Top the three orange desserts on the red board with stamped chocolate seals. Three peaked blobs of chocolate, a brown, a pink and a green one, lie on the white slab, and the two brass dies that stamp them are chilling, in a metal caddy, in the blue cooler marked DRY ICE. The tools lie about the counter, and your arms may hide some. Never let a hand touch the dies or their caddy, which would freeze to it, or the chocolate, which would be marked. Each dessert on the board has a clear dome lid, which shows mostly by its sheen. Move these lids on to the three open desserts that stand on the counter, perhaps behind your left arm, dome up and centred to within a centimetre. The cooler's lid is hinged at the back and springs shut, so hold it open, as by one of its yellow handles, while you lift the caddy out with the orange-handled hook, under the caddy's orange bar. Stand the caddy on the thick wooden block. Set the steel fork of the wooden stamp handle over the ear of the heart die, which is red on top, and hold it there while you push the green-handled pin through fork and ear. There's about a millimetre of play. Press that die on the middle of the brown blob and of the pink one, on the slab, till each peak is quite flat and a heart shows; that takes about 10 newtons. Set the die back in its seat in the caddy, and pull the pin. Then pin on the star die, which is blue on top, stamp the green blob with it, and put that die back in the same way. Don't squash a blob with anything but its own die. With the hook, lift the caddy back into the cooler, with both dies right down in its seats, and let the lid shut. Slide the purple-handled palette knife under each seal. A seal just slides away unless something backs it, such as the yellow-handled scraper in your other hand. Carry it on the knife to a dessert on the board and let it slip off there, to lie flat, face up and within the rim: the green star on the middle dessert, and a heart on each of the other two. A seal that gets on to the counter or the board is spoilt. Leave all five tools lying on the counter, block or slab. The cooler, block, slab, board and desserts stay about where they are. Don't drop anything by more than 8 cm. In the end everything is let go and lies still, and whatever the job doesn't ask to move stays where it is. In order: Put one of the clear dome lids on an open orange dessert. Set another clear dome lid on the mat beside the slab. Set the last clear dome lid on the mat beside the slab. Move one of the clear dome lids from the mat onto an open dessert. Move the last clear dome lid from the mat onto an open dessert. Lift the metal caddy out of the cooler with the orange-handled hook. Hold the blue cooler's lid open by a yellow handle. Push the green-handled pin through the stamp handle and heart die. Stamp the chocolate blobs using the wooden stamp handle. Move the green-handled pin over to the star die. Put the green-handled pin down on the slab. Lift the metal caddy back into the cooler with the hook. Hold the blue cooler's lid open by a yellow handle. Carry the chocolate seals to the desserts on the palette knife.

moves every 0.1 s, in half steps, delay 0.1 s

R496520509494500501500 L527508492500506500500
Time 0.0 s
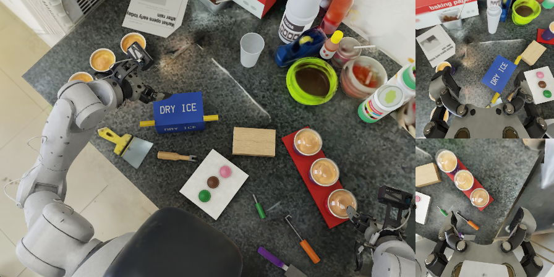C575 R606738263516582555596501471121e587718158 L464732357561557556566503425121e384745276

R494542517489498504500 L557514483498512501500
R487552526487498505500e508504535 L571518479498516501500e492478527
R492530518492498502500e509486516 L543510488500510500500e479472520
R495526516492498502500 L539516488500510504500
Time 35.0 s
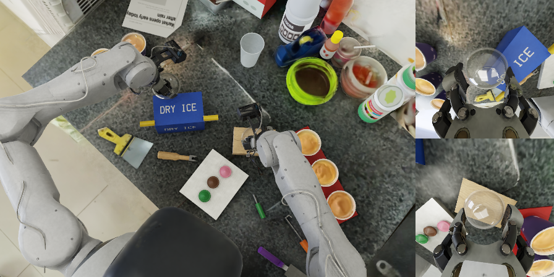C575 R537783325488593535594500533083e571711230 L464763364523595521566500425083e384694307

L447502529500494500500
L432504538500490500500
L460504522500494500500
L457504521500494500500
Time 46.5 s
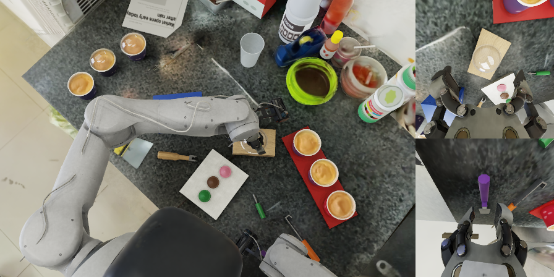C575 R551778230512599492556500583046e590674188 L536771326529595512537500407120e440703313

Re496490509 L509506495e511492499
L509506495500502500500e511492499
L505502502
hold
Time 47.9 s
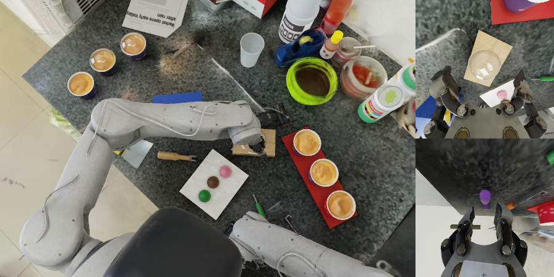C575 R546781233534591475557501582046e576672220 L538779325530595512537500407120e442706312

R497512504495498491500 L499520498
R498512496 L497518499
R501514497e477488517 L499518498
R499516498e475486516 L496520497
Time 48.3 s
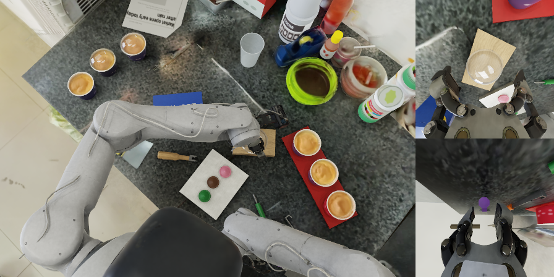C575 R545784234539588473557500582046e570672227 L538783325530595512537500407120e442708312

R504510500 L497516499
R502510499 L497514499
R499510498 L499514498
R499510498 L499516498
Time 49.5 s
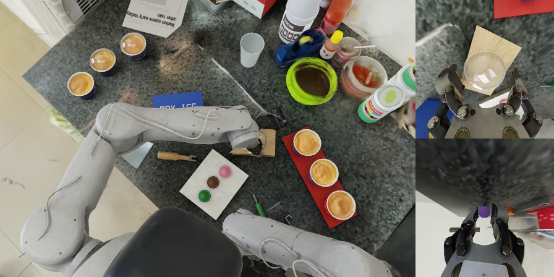C575 R545787234539588474556499583026e566671231 L538787325529595512536500407101e443710311

R499500498498500501488 L499502498500500500488
R499500498498500501488 L497502499500498500488
R499500498500500500494 L497502499500498500488
R499500498500500500494 L497502499498500501488
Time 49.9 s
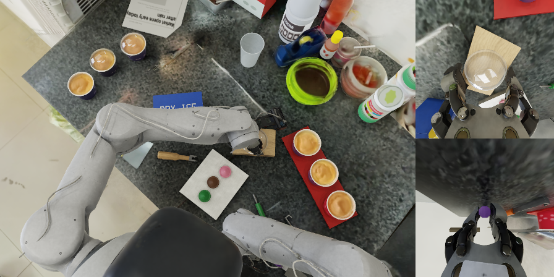C575 R545787234539588473557500582022e566671231 L538787325529595512537500407087e443710311

R499500498500500500494 L498502501498500501494
R499500498500500500504 L498502501500500500494
L497502499500500500494
L497502499500500500504
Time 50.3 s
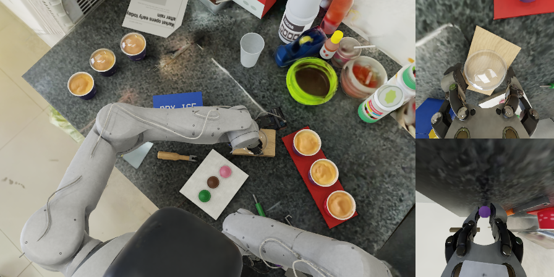C575 R545787234539588473557499582022e566671231 L538787325529595512537500407087e443710311

hold
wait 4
R496476523509500513500 L499454498
R493450545519500526500 L497406499
R496436559525504529500 L490378510501498497500
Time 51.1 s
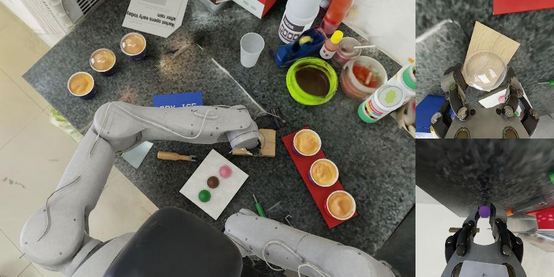C575 R544785236534591477556501583022e568668227 L537783324528595511537500407087e441708312

R497436557525504529500 L473382517501496497500
R497448545522504524500 L454422521502494499500
R499460532520504519500 L445454524502494499500
R497466524517504518500e536504432 L435474522500494500500
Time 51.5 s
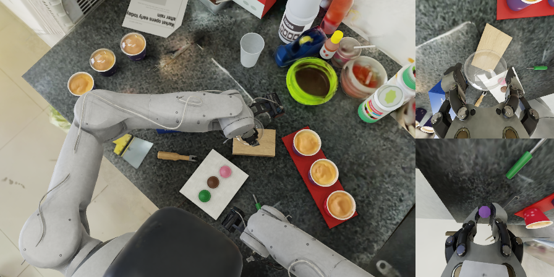C575 R543774245515598491557499582022e577661210 L530764327528595512540500408087e434699315

R500476516511502512500e527508453 L460480515
R500478512509502513500 L459490513501494497500
R498476513513502516500 L444496515500492500500
R499472519517502518500 L431500524500492500500
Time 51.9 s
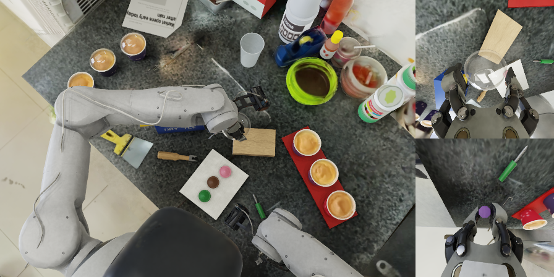C575 R543769248505600500558498581022e582662200 L519762331528595514544500410087e423697317

R500480512509502513500 L455500513
R500482509509504513500 L453500514500494500500
R499478510514502517500 L442500516500494500500
R501476511515502519500 L431500524500492500500
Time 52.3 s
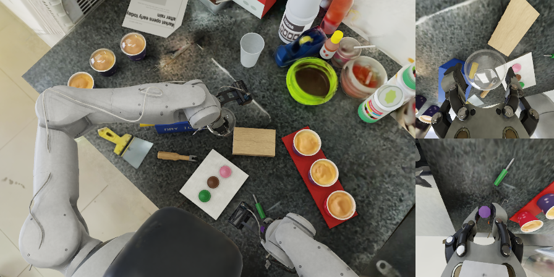C575 R542765251494599508559497581022e586664190 L508762334527595515548501412087e413697316

R501482506509502513500 L455500513
R503484505511504512500 L455500513499494498500
R500482504514502517500 L443500517499492498500
R500480504515502519500 L429500525500490500500
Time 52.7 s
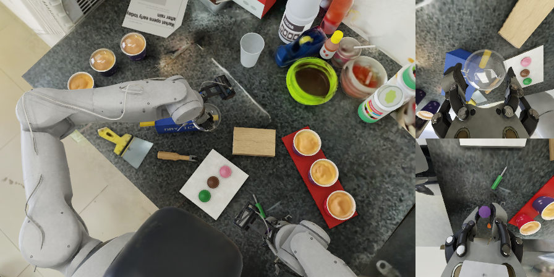C575 R542761252483597517560497580022e588667180 L496762338526595516552500415086e403697314

R501486506509502513500 L455500513
R500488504509502513500 L455500513500496500500
R502486504514502517500e507546446 L443500517499494498500
R504484503515504519500e506554435 L431500524502490499500
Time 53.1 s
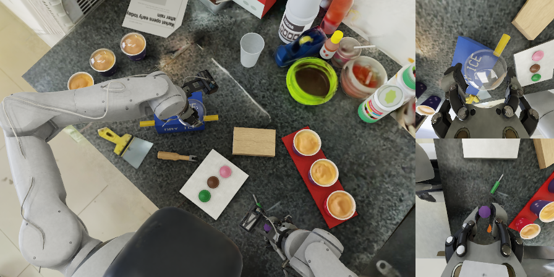C575 R542758253473593524560496580022e590673171 L485763342525595517556500417086e393696311

R499488503510504515500 L456500515
R499490503510502515500 L457500512500496500500
R501488502514502517500 L442500518499494498500
R504490503515504519500 L429502525500490500500
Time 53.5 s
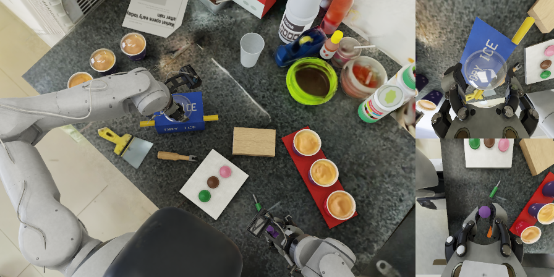C575 R542756253463587533561496579022e590681161 L473763345525595519560500420086e384695307

R503492501509502513500 L454500516500494500500
R504494500508502514500 L457500512500496500500
R503494501512502518500 L443500517500494500500
R505494502515504519500 L430502522500490500500
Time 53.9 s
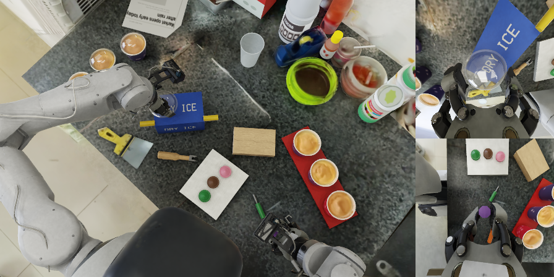C575 R542754253455580540562496578022e589688153 L462764349524595520563500423086e377693302

R504496500509504513500 L454502516499494498500
R504498498508504514500 L453502514500494500500
R503498496512502518500 L440502519500492500500
R504500495513502520500 L428504523500490500500
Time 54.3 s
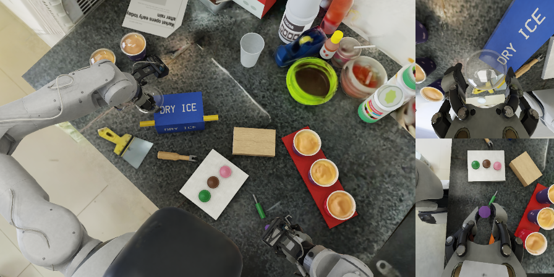C575 R543753253447571547563496577022e586695147 L451764352523595521567500426086e371692297

R503500496509504513500 L452502517500494500500
R504502495509504513500 L451502515500494500500
R501502493512502518500 L440502519500492500500
R502506492513502520500 L427504524500490500500
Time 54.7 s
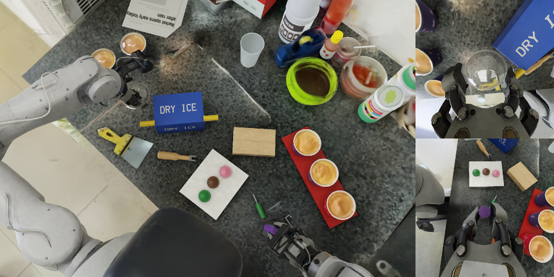C575 R543753252440560553564496577022e583701141 L440764356522595522570500429086e366690292

R502506495508502514500 L452502517500494500500
R502508492508502514500 L452502517500492500500
R500508488511502517500 L442502518500492500500
R501512486512504521500 L427502524500490500500
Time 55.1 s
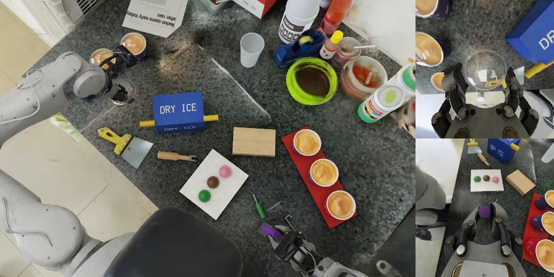C575 R543754251435549558565497576022e580704138 L428765360521595524574500433086e363689288

R500508488508502514500 L451502515500494500500
R499512487508502514500e496496493 L451502515500494500500
R496512484514502517500e497492495 L442502518500494500500
R496524477511502519500 L425502525500490500500
